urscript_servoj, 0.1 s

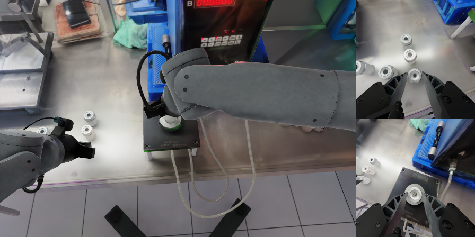R joints 13 -60 -11 -106 156 30 -65, 446 10 158, 39 15 -91, 37 -93 1, 30. L joints 145 11 -124 -123 -112 32 31, 399 256 50, 47 -13 -87, -25 -97 1, 33. Camera 102 7 715, 49 -3 -87, -5 -100 0
servoj([0.2339, -1.0452, -0.1934, -1.8563, 2.7217, 0.5216, -1.1384]) # right
rq_move(163) # right
servoj([2.5315, 0.1880, -2.1563, -2.1496, -1.9473, 0.5636, 0.5332]) # left
rq_move(153) # left

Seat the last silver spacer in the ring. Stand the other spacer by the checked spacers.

servoj([0.2246, -1.0335, -0.1967, -1.8791, 2.6919, 0.4989, -1.1299]) # right
rq_move(217) # right
servoj([2.5316, 0.1870, -2.1563, -2.1491, -1.9442, 0.5632, 0.5306]) # left
rq_move(112) # left
